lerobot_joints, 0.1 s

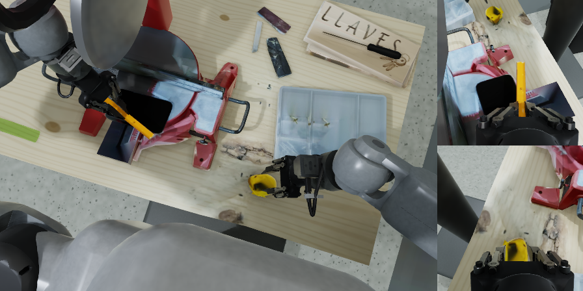R joints 12 23 -72 126 23 -29 -50, 249 -89 86, -14 43 -89, 95 32 0, 40. L joints 127 9 -79 -113 -22 0 70, 296 269 155, -17 -42 -89, -93 37 0, 13. Camera 122 -10 1020, 19 6 -98, 29 -96 0
{"right_j1.pos": 12.3, "right_j2.pos": 23.0, "right_j3.pos": -71.7, "right_j4.pos": 125.8, "right_j5.pos": 23.5, "right_j6.pos": -29.1, "right_j7.pos": -49.7, "right_grip.pos": 45, "left_j1.pos": 126.9, "left_j2.pos": 9.0, "left_j3.pos": -79.3, "left_j4.pos": -112.6, "left_j5.pos": -21.6, "left_j6.pos": -0.2, "left_j7.pos": 69.7, "left_grip.pos": 14}

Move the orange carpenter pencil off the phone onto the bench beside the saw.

{"right_j1.pos": 12.3, "right_j2.pos": 23.0, "right_j3.pos": -71.7, "right_j4.pos": 125.8, "right_j5.pos": 23.5, "right_j6.pos": -29.1, "right_j7.pos": -49.7, "right_grip.pos": 44, "left_j1.pos": 126.8, "left_j2.pos": 7.5, "left_j3.pos": -79.4, "left_j4.pos": -111.3, "left_j5.pos": -21.4, "left_j6.pos": -0.8, "left_j7.pos": 69.7, "left_grip.pos": 0}
